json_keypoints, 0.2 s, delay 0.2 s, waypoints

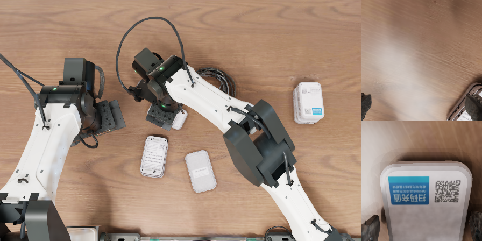R 349 90 15, 1 7 -100, 90 -44 -2, 79. L 277 250 107, 12 0 -99, 33 -94 4, 79. Camera 26 38 890, 33 2 -95, 0 -100 -2
{"right": {"points": [347.8, 80.7, 134.9, 305.0, 111.0, 16.2, 393.9, 68.0, 14.3]}, "left": {"points": [262.1, 250.1, 226.3, 293.1, 203.8, 109.1, 260.4, 296.9, 105.3]}}

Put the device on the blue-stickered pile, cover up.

{"right": {"points": [346.0, 82.4, 136.6, 305.3, 111.9, 17.6, 391.4, 70.0, 16.3]}, "left": {"points": [262.4, 250.2, 226.6, 293.6, 203.7, 109.3, 260.8, 298.0, 105.7]}}
